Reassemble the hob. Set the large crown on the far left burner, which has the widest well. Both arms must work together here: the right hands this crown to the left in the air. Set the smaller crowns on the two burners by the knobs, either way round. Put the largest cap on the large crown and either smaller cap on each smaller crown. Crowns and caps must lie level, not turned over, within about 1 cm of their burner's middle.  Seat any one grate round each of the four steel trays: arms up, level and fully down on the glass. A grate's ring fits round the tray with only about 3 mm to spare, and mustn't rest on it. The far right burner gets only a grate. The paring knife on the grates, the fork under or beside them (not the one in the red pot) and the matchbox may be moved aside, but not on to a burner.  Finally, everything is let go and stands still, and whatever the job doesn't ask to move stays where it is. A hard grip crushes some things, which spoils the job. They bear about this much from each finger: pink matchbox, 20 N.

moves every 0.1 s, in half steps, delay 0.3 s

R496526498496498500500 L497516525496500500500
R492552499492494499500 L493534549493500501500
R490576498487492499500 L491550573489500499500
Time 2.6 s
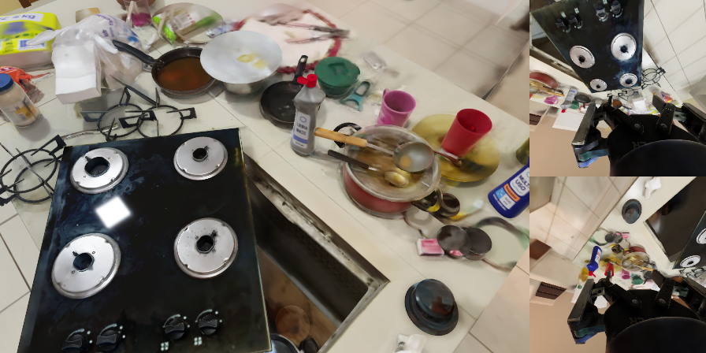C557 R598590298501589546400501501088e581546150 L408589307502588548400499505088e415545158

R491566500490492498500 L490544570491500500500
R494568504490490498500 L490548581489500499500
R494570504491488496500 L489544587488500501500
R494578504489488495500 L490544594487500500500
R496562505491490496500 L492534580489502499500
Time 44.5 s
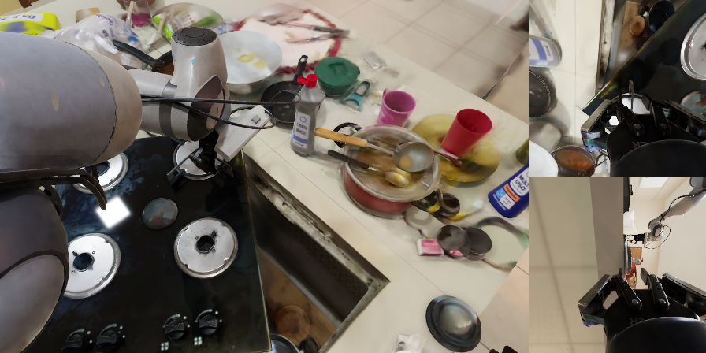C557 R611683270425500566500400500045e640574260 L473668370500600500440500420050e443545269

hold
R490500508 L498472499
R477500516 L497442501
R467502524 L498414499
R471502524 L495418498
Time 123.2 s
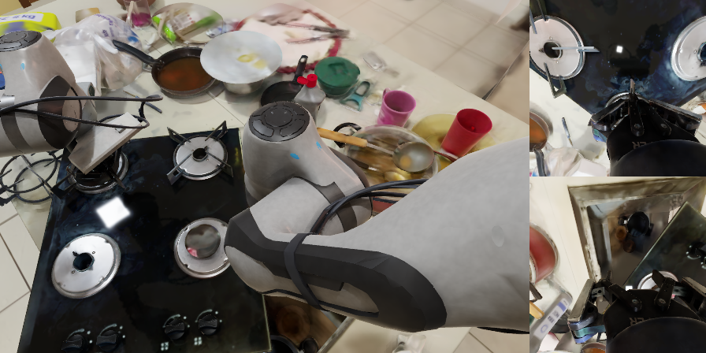C557 R509659317499600502424501435088e566526237 L412663359501600500441500419004e423533260

R601494486505502504500 L495522511
R598494487504502506500 L496520509
R598494487504502506500 L497516507
R598494487505500504500 L499510506
R600492488505500504500 L500504504
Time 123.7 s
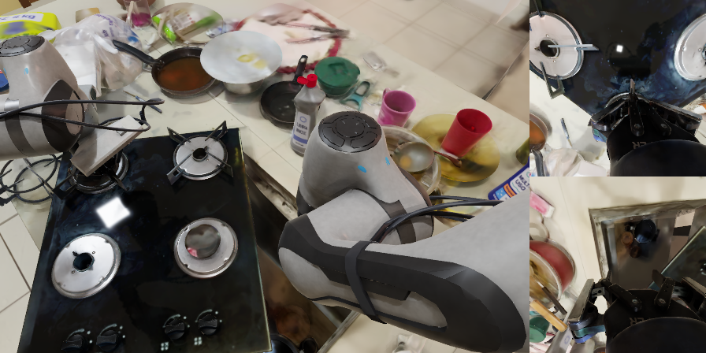C557 R528660315498600503423501437088e572523230 L411666360500600501441501420004e424534262

R598492487505500504500
R597492489505502504500
R597492489505502504500
R596492491505502504500
R596494493505500504500
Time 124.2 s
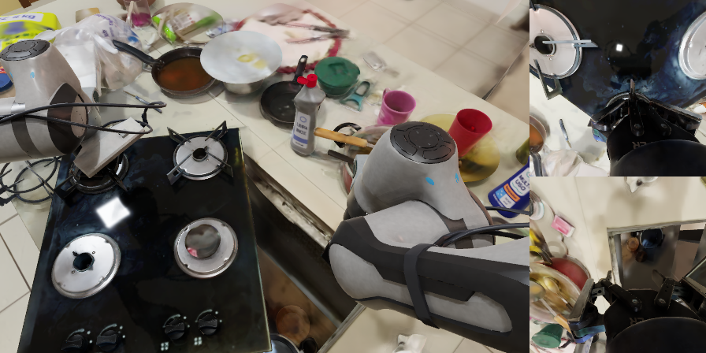C557 R545661314497600504422501438088e576522225 L411667360500600501441500420004e424535263

R597494494506500505500
R597496496506502505500
R597498500506502505500
R596502502505502504500
R596504506505500504500
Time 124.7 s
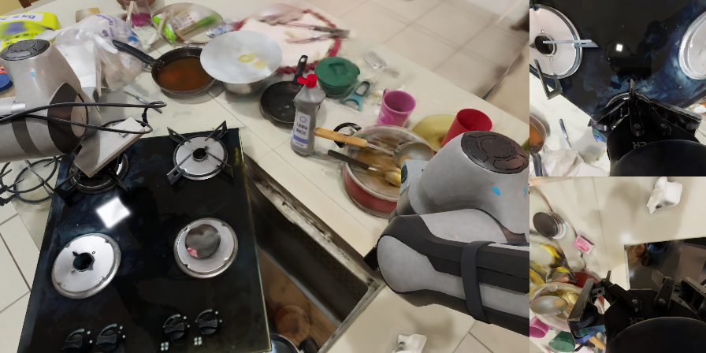C557 R565662312496600506421500439088e580521222 L411667360500600500441500420004e424535263

R594508512505500502500
R593512518505502502500
R593518523
R592526529503502503500
R593534536
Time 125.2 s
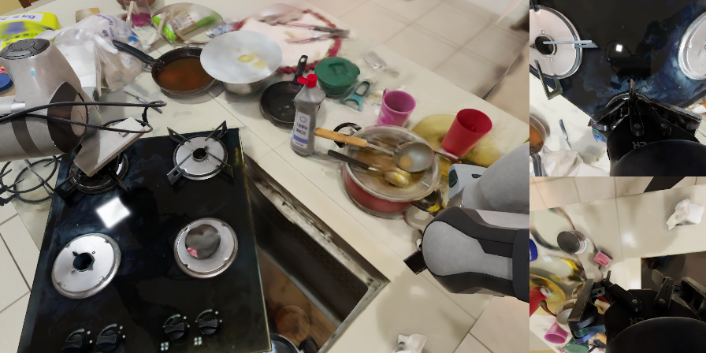C557 R583664312495600508420500440088e583521222 L411667360500600500441500420004e424535263

R594538545504500502500
R595542552
R596544555502502501500
R591544555
R571536548
